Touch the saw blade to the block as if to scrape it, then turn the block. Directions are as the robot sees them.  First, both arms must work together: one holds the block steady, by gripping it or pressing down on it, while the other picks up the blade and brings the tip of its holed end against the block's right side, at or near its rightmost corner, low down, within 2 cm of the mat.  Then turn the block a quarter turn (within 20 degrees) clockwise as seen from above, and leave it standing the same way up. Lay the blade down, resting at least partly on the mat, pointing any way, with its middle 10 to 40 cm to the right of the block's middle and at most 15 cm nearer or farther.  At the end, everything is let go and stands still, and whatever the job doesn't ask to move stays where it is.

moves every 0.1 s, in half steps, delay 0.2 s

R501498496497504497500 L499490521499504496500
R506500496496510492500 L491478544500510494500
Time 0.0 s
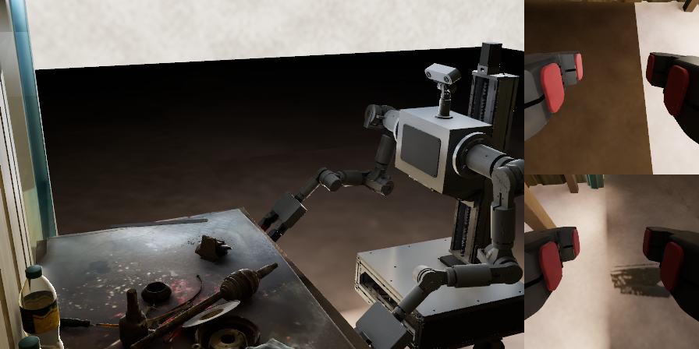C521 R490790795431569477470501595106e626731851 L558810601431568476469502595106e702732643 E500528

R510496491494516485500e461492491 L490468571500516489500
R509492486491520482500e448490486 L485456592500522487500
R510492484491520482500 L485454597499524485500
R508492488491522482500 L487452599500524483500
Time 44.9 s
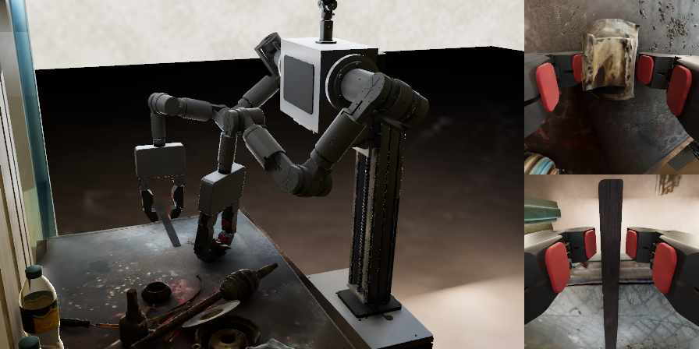C521 R407722721500600500594500533035e463631756 L463713640486599510555500584059e523631585 E500528

R500500500500500500495
R500500500500500500495
R500500500500500500495
R500500500500500500495
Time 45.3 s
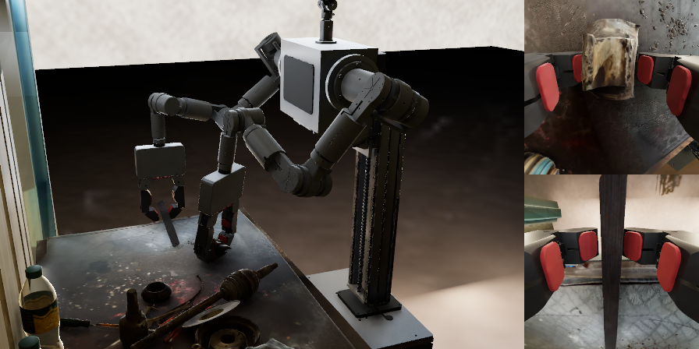C521 R407722721500600500594500533018e463631756 L463713640486599510555500584059e523631585 E500528

R500498500500500500496
hold
hold
hold
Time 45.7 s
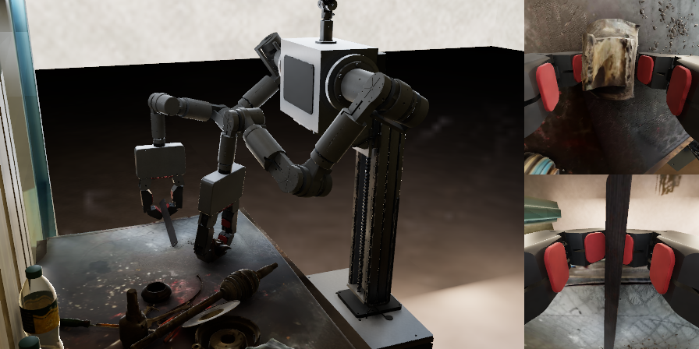C521 R407722721500600500594500533002e463631756 L463713640486599510555500584059e523631585 E500528

R500500500500500500507
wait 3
R500492500
R500486500498500499500
R500476500496500499500
R500468500494500498500
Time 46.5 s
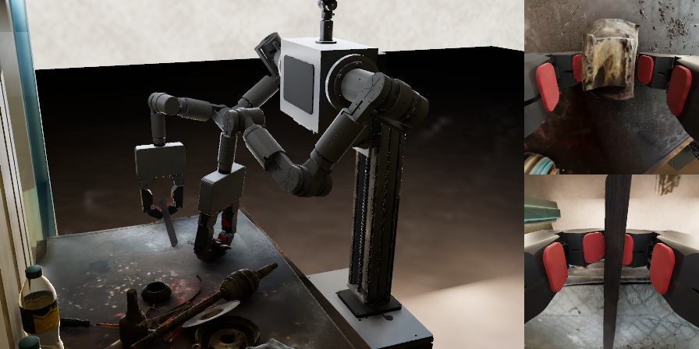C521 R407721721500600499594500533002e463631757 L463713640486599510555500584059e523631585 E500528

R500474500
R500482500496498499500
R500490500
hold
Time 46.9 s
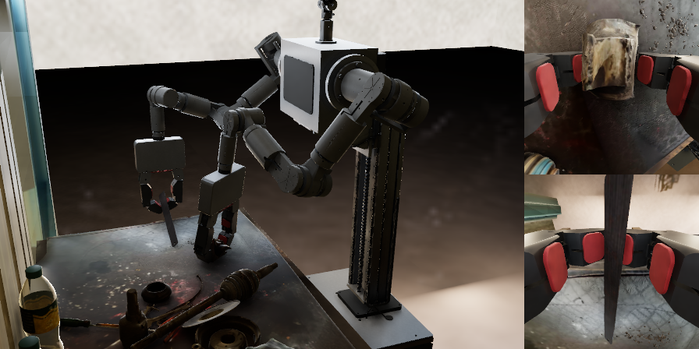C521 R407716721502600496594500533002e462630757 L463713640486599510555500584059e523631585 E500528

hold
hold
R500508500504500501500
R498518499506502502500
R497520501506502502500
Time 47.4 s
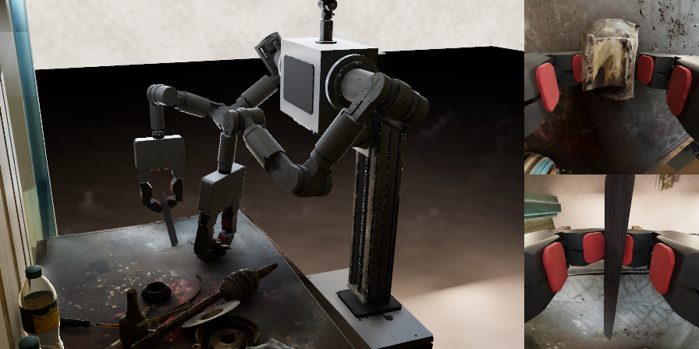C521 R407715722502600496594500534002e461630758 L463713640486599510555500584059e523631585 E500528

R501520498506500502500
R500512500
hold
hold
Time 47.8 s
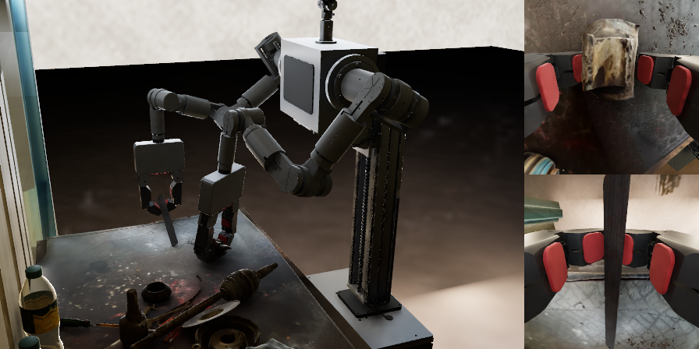C521 R406719722500600500594500533002e462630756 L463713640486599510555500584059e523631585 E500528

hold
R500500500500500500540
R500500500500500500540
R500498500500500500540
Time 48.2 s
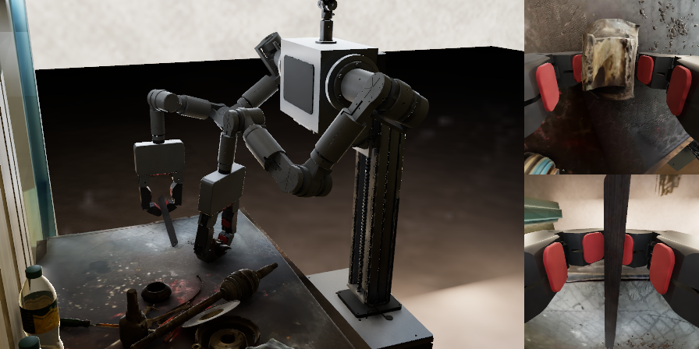C521 R406719721500600500594500533032e462630756 L463713640486599510555500584059e523631585 E500528

R500498500500500500540
R500500500500500500540
R500500500500500500530
R500500500500500500510
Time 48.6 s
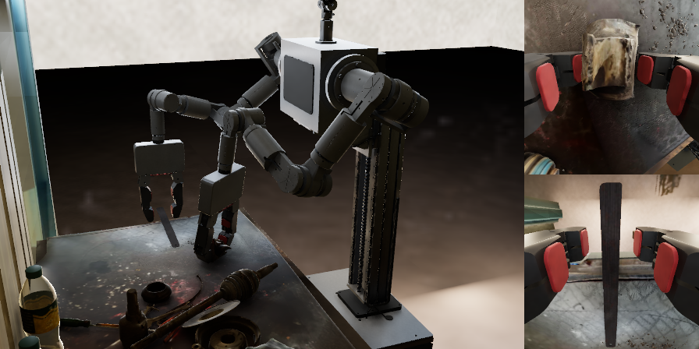C521 R406719721500600500594500533100e462630756 L463713640486599510555500584059e523631585 E500528

hold
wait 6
R500498500500500500495
R500498500500500500495
R500500500500500500495
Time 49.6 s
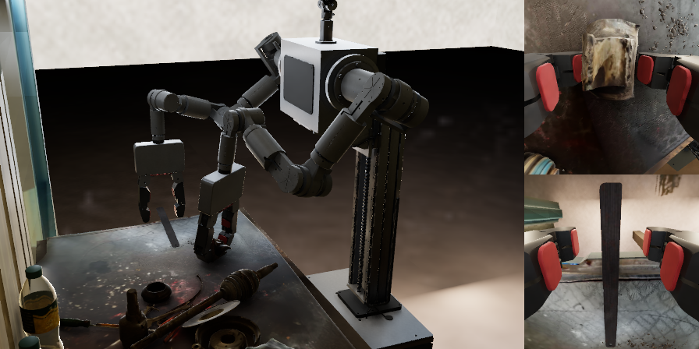C521 R406719721500600500594500533100e462630756 L463713640486599510555500584059e523631585 E500528

R500500500500500500495
R500500500500500500495
R500500500500500500495
R500498500500500500495
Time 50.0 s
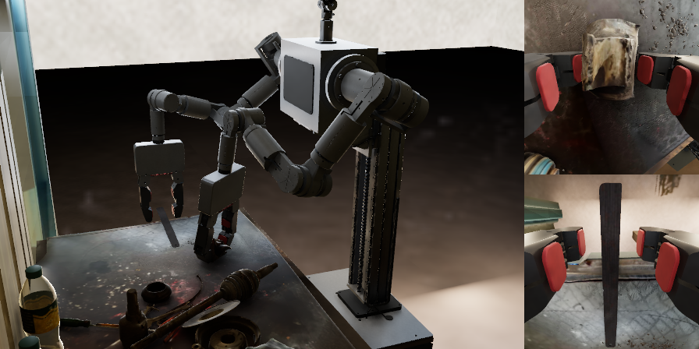C521 R406719721500600500594500533077e462630756 L463713640486599510555500584059e523631585 E500528

R501498498500500500495
R500500500500500500495
R500500500500500500495
R500500500500500500495
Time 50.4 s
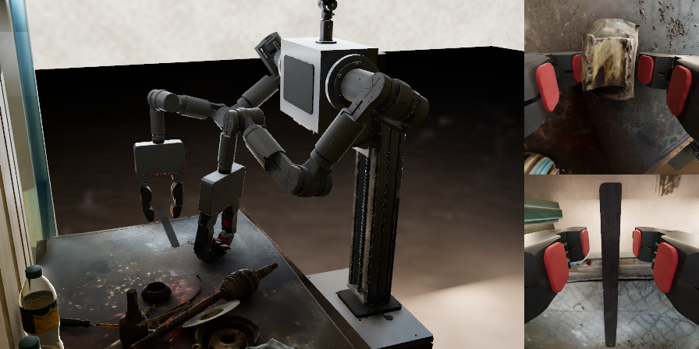C521 R406719721500600500594500533053e462630756 L463713640486599510555500584059e523631585 E500528

R500500500500500500495
R500498500500500500495
R500498500500500500495
R500500500500500500495
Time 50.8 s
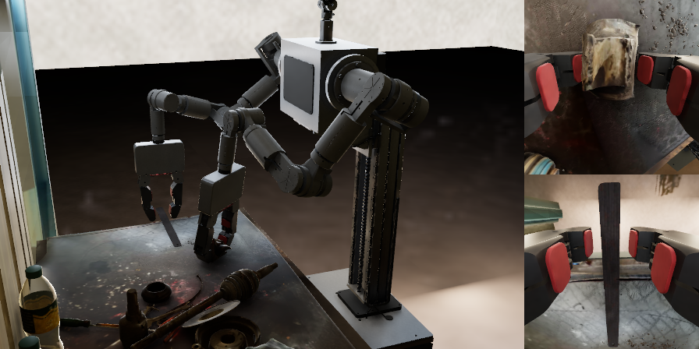C521 R406719721500600500594500533046e462630756 L463713640486599510555500584059e523631585 E500528

R500500500500500500495
R500500500500500500495
R500500500500500500495
R500498500500500500495
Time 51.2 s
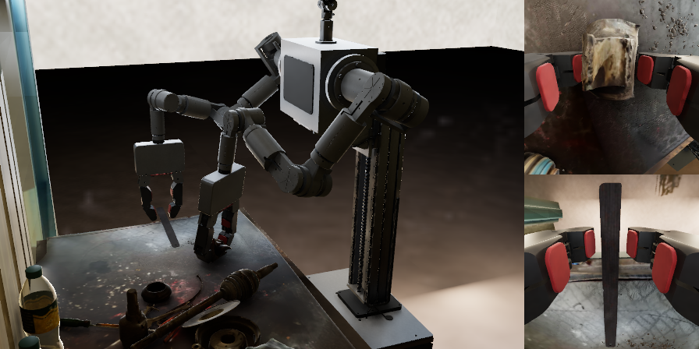C521 R406719721500600500594500533028e462630756 L463713640486599510555500584059e523631585 E500528

R500498500500500500495
R500500500500500500495
R500500500500500500495
R498498499500500500495
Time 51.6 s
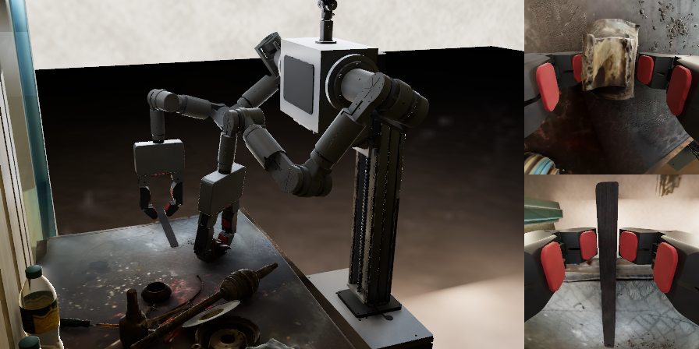C521 R406719721500600500594501533017e462630756 L463713640486599510555500584059e523631585 E500528

hold
hold
hold
R500500500500500500507
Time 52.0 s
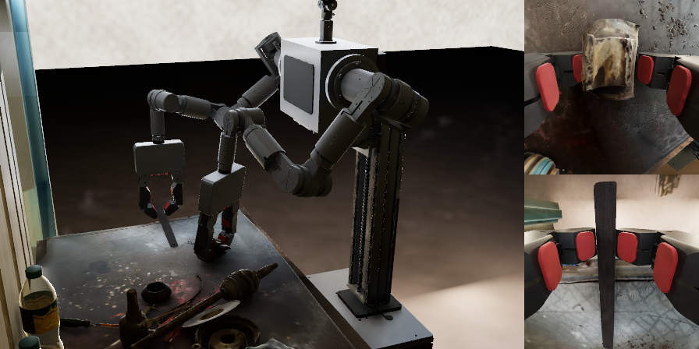C521 R406719722500600500594500533003e462630756 L463713640486599510555500584059e523631585 E500528

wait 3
R500490500
R500478500498500499500
R502464501494498498500
R504454501492498497500
R510462501492496497500
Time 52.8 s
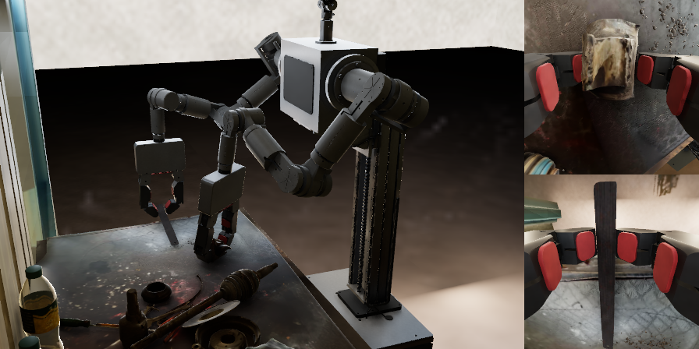C521 R407716721501600499594500533003e462630756 L463713640486599510555500584059e523631585 E500528

R514472503494492498500
R520484503495490496500
R523490502495490496500
R526496498496490499500
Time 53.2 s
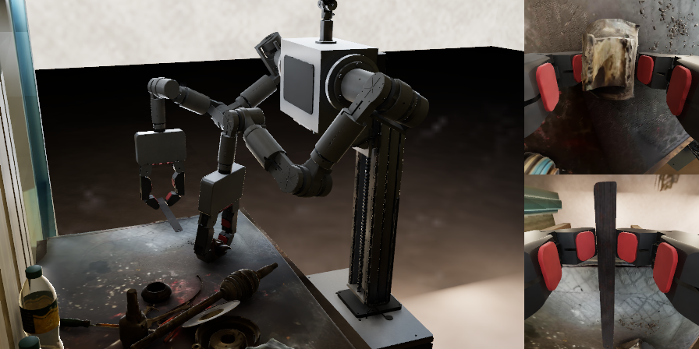C521 R409709721502600494593500538003e460629758 L463713640486599510555500584059e523631585 E500528

R529502495498490499500
R532510494500490500500
R530514491502490501500
R526514492504492501500
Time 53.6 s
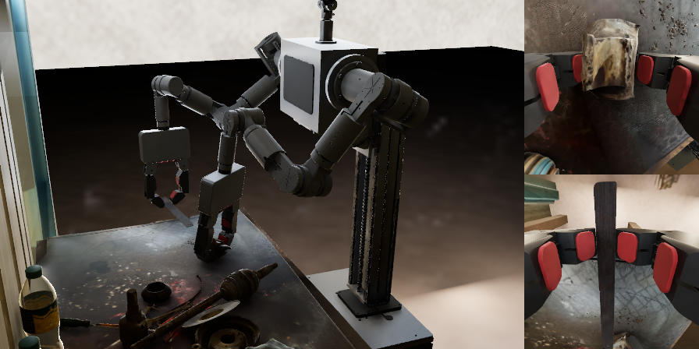C521 R414708721503600492590501545003e462632759 L463713640486599510555500584059e523631585 E500528

R520512492504494501500
R515508494
R510506495500496500500e503504510
R505502498e499500510
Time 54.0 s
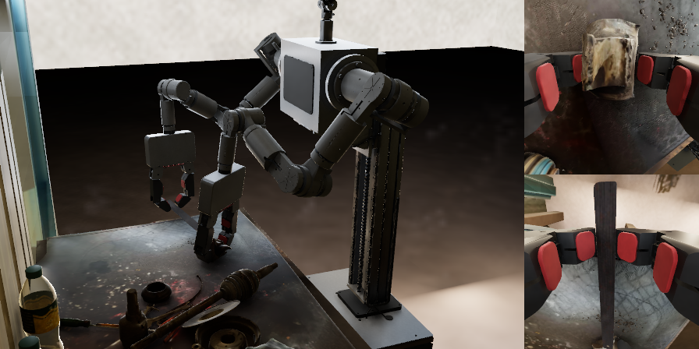C521 R419711719503600494587500549003e465634759 L463713640486599510555500584059e523631585 E500528

hold
hold
hold
R501500498503500503500
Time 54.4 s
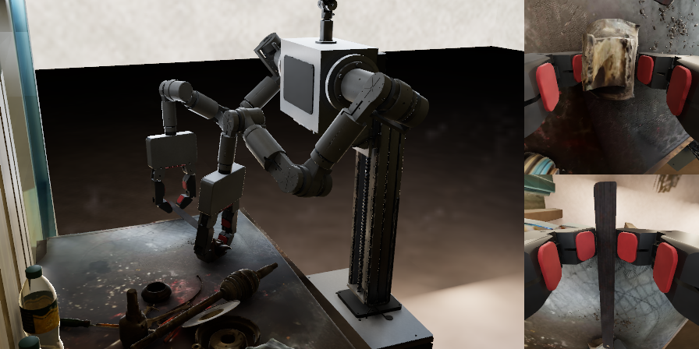C521 R420711718503600494586500551003e466635759 L463713640486599510555500584059e523631585 E500528

R502502494507500505500
R501502498506502502500
R500500494507500504500
R501500492508500507500
R502500494505500504500
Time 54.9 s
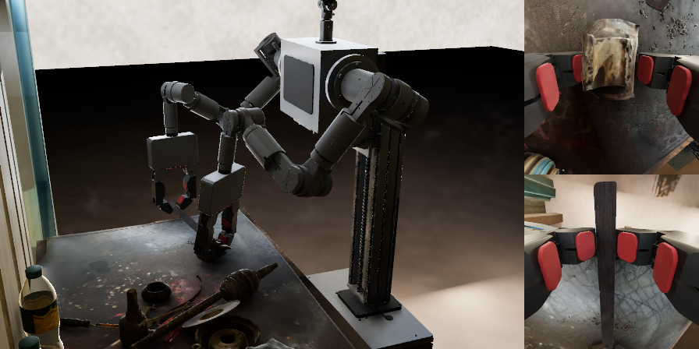C521 R420712718501600498587500550003e466635758 L463713640486599510555500584059e523631585 E500528

R502500494506500502500e496494501
R503500492507500504500e495494496
R502502494505500504500
R502500494
